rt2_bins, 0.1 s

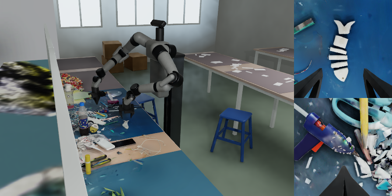R 462 -240 79, -2 9 -100, 93 37 1, 0. L 335 97 73, -8 -30 -95, -96 27 0, 59. Base. Camera 908 1718 842, -39 -86 -34, -91 41 0

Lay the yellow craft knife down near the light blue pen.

0 128 127 128 127 128 127 178 128 128 128 128 128 128 85 128 128 128
